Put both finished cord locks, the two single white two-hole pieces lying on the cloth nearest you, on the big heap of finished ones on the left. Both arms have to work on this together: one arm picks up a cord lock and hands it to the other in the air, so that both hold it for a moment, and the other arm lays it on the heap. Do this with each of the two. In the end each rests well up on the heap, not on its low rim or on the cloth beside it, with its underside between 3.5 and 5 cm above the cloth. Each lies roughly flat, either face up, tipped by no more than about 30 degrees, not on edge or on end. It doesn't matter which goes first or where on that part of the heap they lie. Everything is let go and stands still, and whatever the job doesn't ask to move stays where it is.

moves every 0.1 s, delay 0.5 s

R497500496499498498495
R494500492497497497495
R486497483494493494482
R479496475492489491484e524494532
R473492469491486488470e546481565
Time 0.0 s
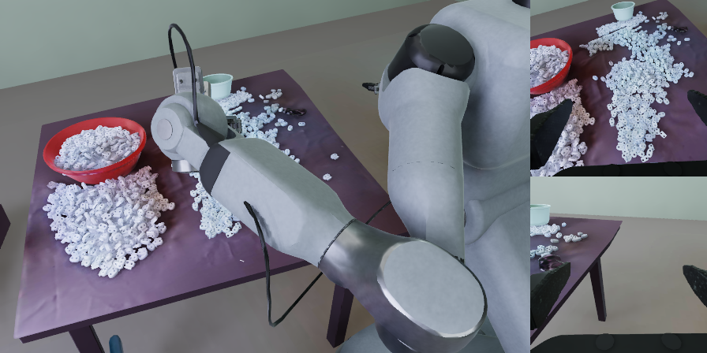C539 R585659570443528577580500559101e679651437 L469620438492558581599500510100e542596317

R469494464489484485478
R465496455487484483468
R466506446483485478478e526399656
R470519434480491473477e481408643
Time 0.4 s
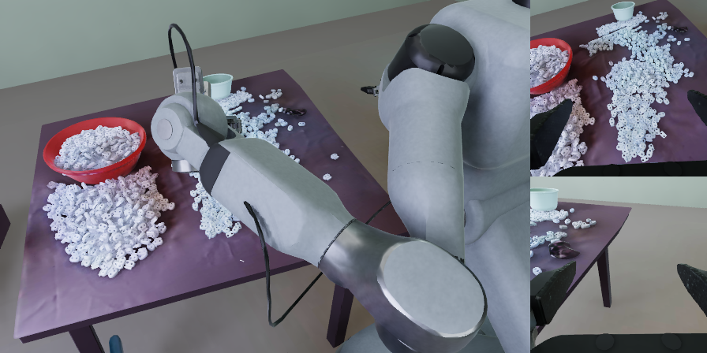C539 R581660564439540569575500566085e685648447 L469620438492558581599500510100e542596317

R478527429478497469487e443430621
R485534427479504467492e417465588
R487536427480509467500e399489563
R485537432484508472500e403500540
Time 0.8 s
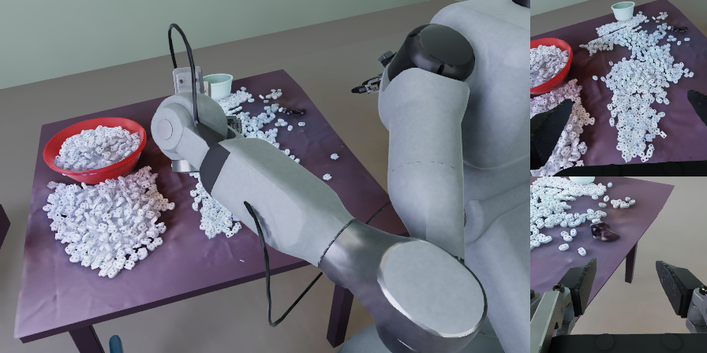C539 R566658550435559549562503578048e698633482 L469620438492558581599500510100e542596317

R484535442489507479500e417496527
R486529467496503491500
R493526488500501497500
R496520491e492492506
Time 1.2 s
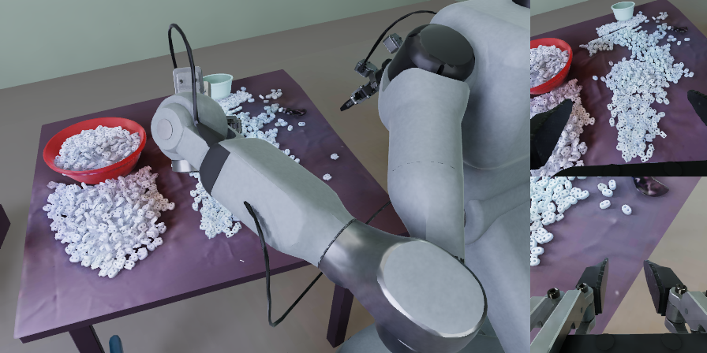C539 R558667528457585532567506574036e682619512 L469620438492558581599500510100e542596317

R497513492e492484511
R499504500
R501502501
hold
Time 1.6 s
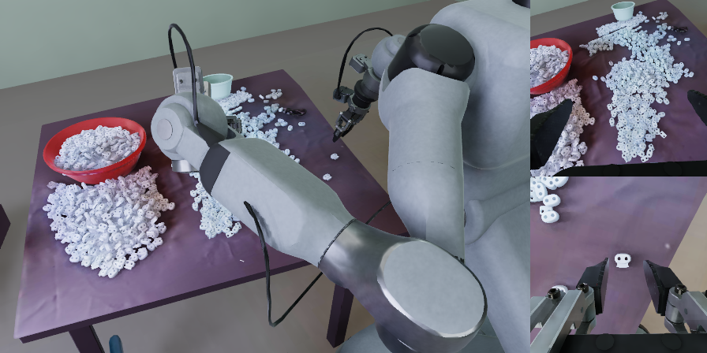C539 R553679513475594526572500570036e659618520 L469620438492558581599500510100e542596317

hold
hold
R500509504
R500517507
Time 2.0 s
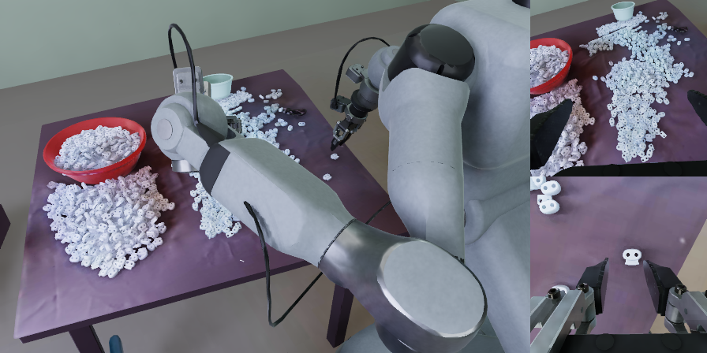C539 R552682510476594525572500570036e658616522 L469620438492558581599500510100e542596317

R502522508e501490506 Le500479494
R502522508e499486508 Le499472492
R502518508 L500503498
R502517505
R501511500500500500494 Le499482496
R501505499500500499494e498496502 Le499481496
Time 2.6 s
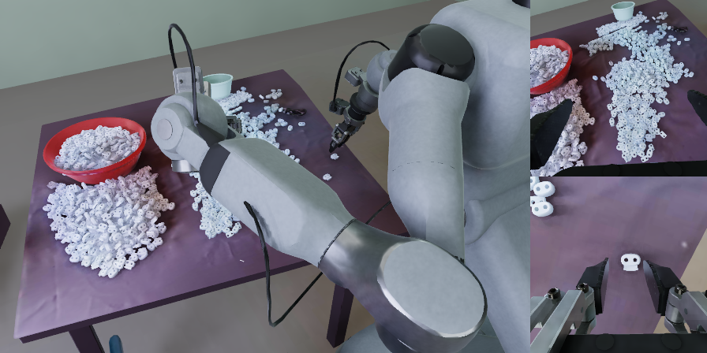C539 R551687512475594524572501570036e658616522 L469620439492557582599500510100e541595317

R501502498500500499488e497495503
R502502499500500499488
R501502499500500500488
R501502499500500500488
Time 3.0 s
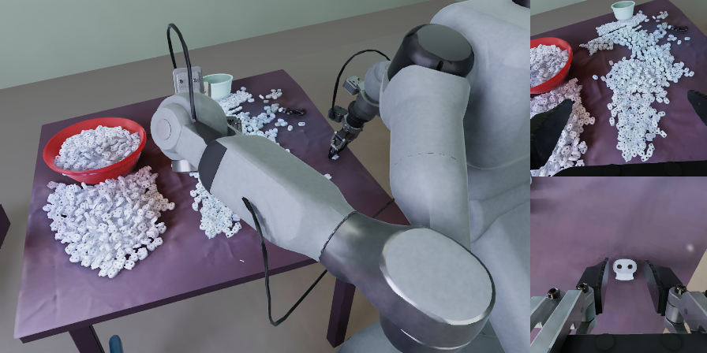C539 R552693515475594525572500570034e658613524 L469620439492557581600500510100e541590315

R501502499499500499488
R501502499499500499494
R501502499500500500494
R501496499500500500494
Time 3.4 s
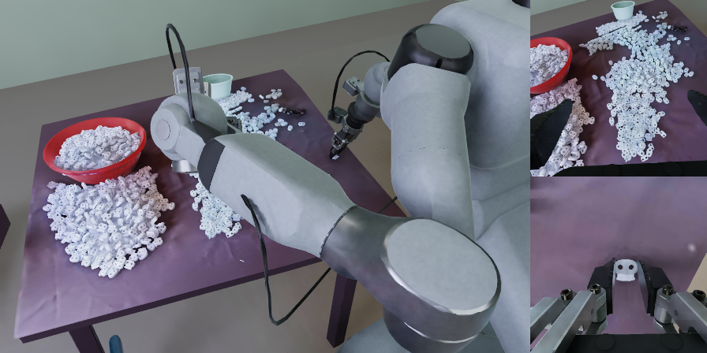C539 R552693514475594525572500570022e657613524 L469620438492558581599500510100e541587315

R502491498500500500504
R498475498498499502500 Le499483497
R493461497496499504500e503477512 Le499478497
R486461495492499508500e510476511 L500503498
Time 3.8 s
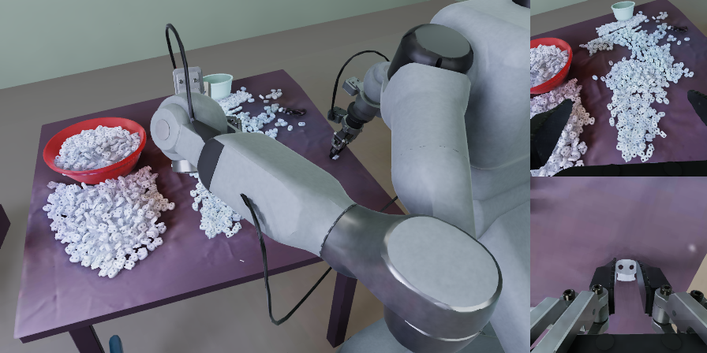C539 R551693514475594525572500570021e657612524 L469620438492558581599500510100e541585314

R482469492489498512500
R480475488484498515500 L505501504501503500500
R477474484481498517500 L509504507502505499500e494482499
R476474483479498518500 L520512515504511498494e486485501
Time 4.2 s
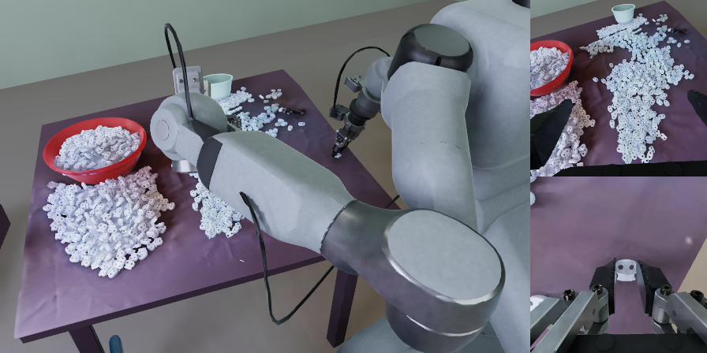C539 R552686513475594521572503570021e660610525 L469620438492558581599500510100e541583314

R475474483478498519500 L528519520506516498494
R475474485478498519500 L537523526507520497488
R475475484477498518500e511502495 L540525530508523496488
R476476485477498518500e505503497 L541525531509523496488
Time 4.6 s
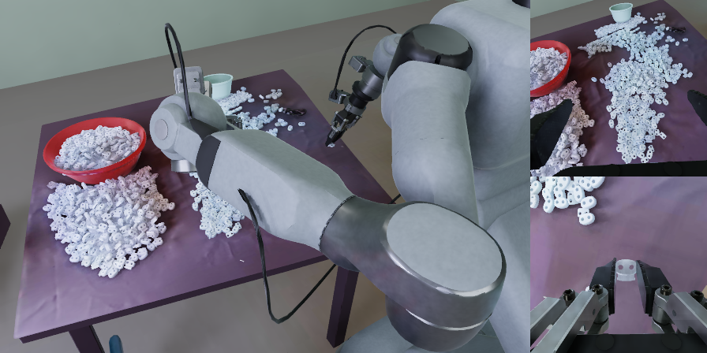C539 R544676506456590499565533568021e667605526 L471620440495556583600501506100e539581314

R477478486478498518500 L539526529508522496488
R477479484478498518500 L536524526507519497488
R475477482477497518500 L532522526506516497488
R476478484479497517500e480515497 L530520527504512497488
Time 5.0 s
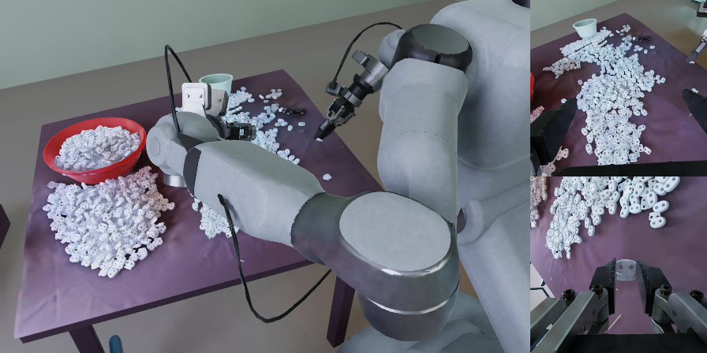C539 R534666498436572472550566556021e674607523 L482626449516549586598499482091e530579317

R477481487481498516500e477512499 L528520531503508498488
R482487489485498512500 L523516527502504498488
R485490490487499509500 L518513522500501498488
R490493494492500506500e485500503 L511508514500499498488
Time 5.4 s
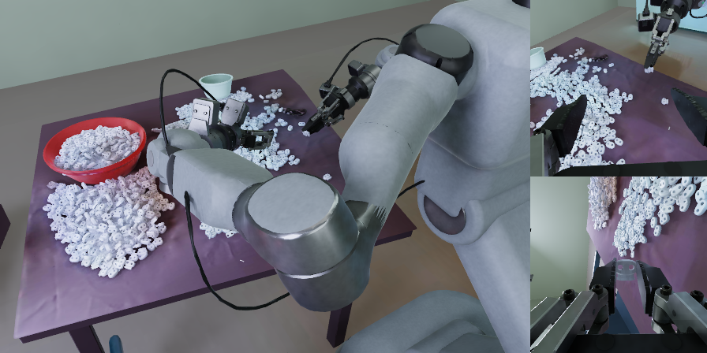C539 R523654489422534448523593527021e673613521 L500636462546537581587501450073e510580327

R493494496495499504500e487492508 L510504509500500498488
R497497499 L505503504500499499488
R498498499 L502501502500499499488
R499497500 L501500500500499499489
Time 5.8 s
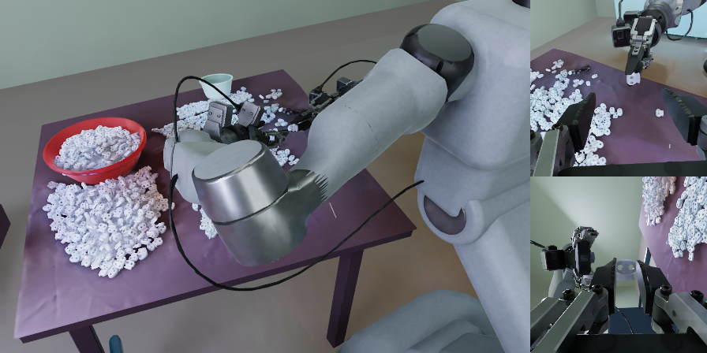C539 R516648484419506441504600504021e665618520 L508642474552535578583502444058e497577337

R499497500 L500500499500499498493
R499497499
R499497499
R499497499
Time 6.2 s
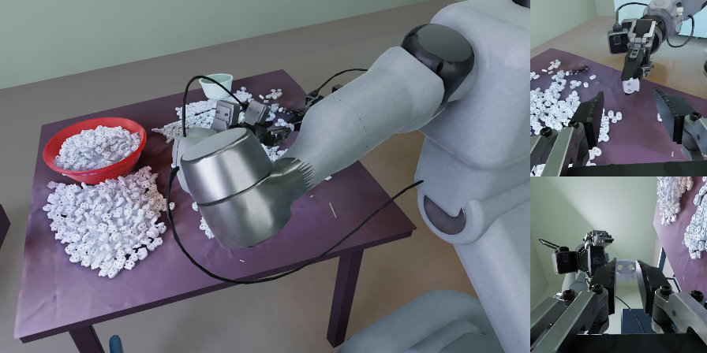C539 R514647483419501441501600500021e662618521 L511643476552535578583501444042e494576340

R499498499
hold
hold
hold
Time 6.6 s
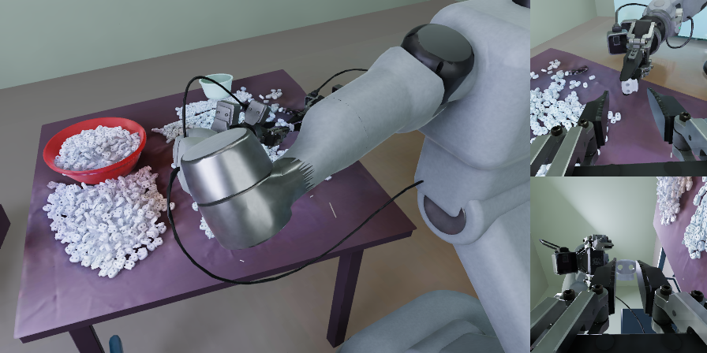C539 R514647483419501441501600500021e662618521 L511643476553535578583500444036e494576340

hold
L503502504
L506504507
L512507510
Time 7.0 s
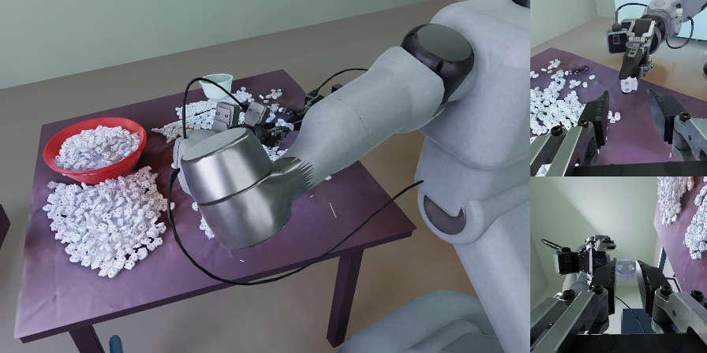C539 R514646483420500441501600500021e662617521 L511643476552534578583500444036e493575341

L515508512
L514506510
L511505507
L507504504
L505503502
L503502500500500500494
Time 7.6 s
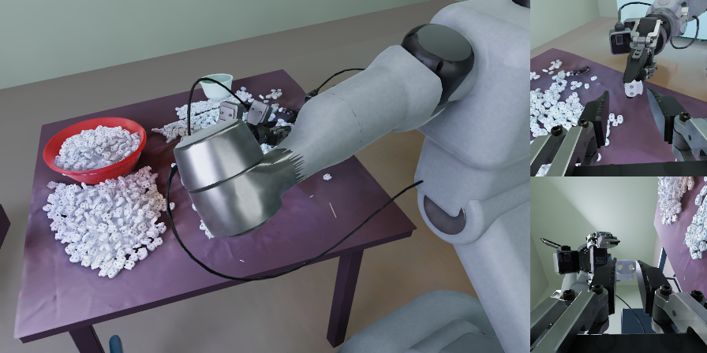C539 R514646483420500441501600500021e662617521 L513645480552534579583501445036e490574344

L502502500500500500494
L503502499500501500488
L502502499500501500488
L501502498499500500488
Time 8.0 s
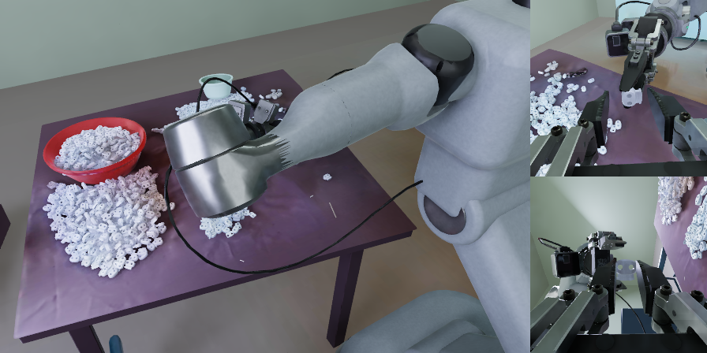C539 R514646483420500441501600500021e662617521 L516646483552534578583500444036e487572348

L501502498499500500488
L500501499500500500489
L500500500500500500490
L500500500500500500494
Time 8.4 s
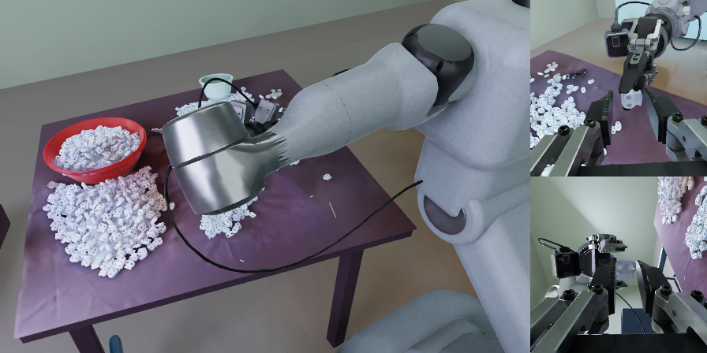C539 R514646483420500441501600500021e662617521 L516646483552534578583501444024e487572348

L500500500500500500494
L500500500500500500494
L500500500500500500504
hold
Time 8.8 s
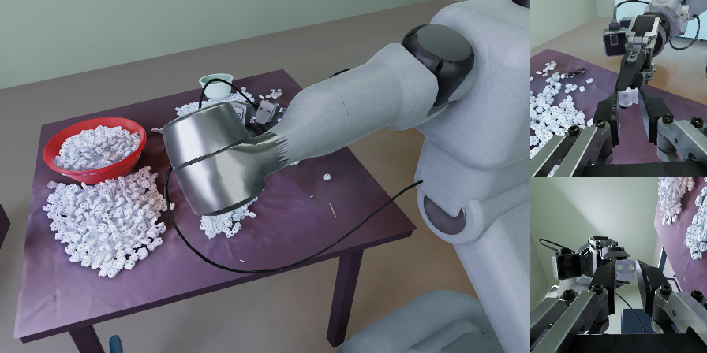C539 R514646483420500441501600500021e662617521 L516647483552534578583500444018e487572348

hold
R500500500500500500515
R500500500500500500515
R500500500500500500511
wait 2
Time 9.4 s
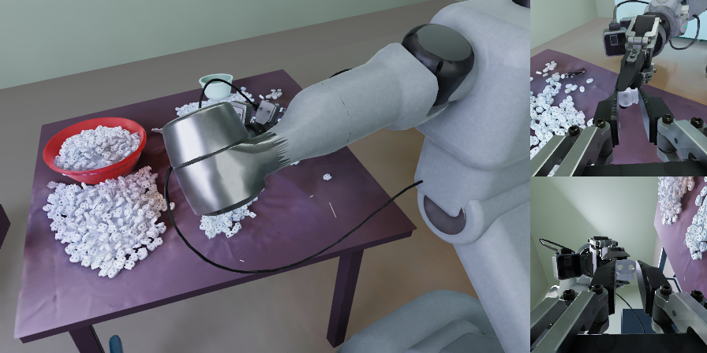C539 R514646483420500441501600500021e662617521 L516647483552534578583500444018e487572348

hold
hold
R504500503 L497498495
R508500506 L494496491
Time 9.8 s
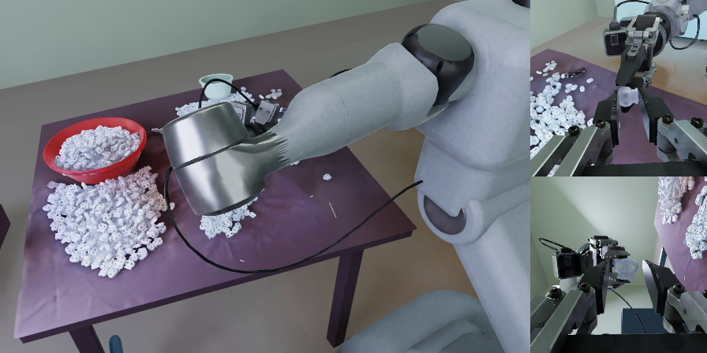C539 R514646483420500440501600500034e662617521 L516647483552534578583500444018e487572348

R517502514503499500500 L482491480499500502500
R524503519505498500500e512475513 L473488472498500503500
R523505517510495501500e505468517 L455493475493500509500
R519511511515492500500 L446501480488502515500
R514511508516491500500 L434503484484503521500
R512510508516491501500 L429507483481504523500
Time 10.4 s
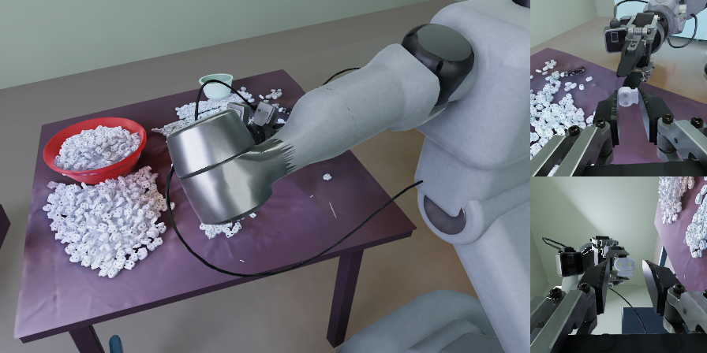C539 R517646484420501439500600501034e663615522 L514646478553536577582500443018e491574344

R510511506517490501500e487469515 L427506485481505523500
R509511504518490501500e484464516 L427507484481504523500
R511514504523487501500 L428508484481504523500
R514515504526485502500 L429508484481504523500
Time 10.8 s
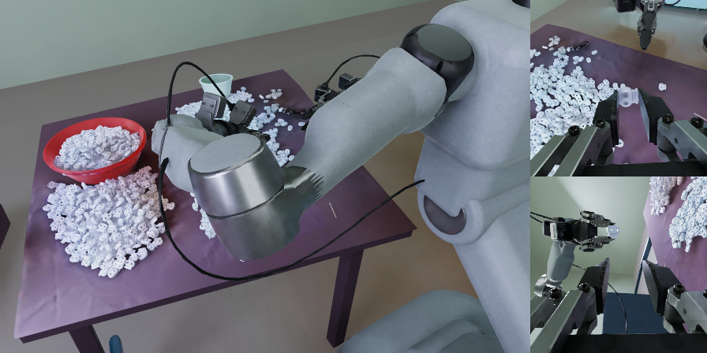C539 R525649488427511432498598519034e664605527 L494647467546558567580505440018e495576339

R512513504527484502500 L430508483480504523500
R512512503527484502500e482458510 L431509482480504522500
R512512501527483502500e481454509 L432510482480504522500
R516515502527482501500 L431511481479504522500
